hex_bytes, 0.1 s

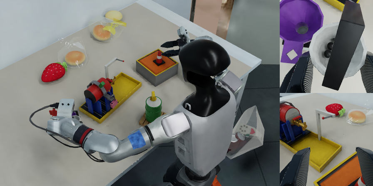R 99 909 1135, -99 16 -3, -3 2 100, 50. L -232 969 785, 18 74 65, 98 -12 -14, 44. Camera 1089, 0 72 70, 100 0 0

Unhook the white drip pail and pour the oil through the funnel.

8008008008008008006587FC7F67F680A7F27F897E
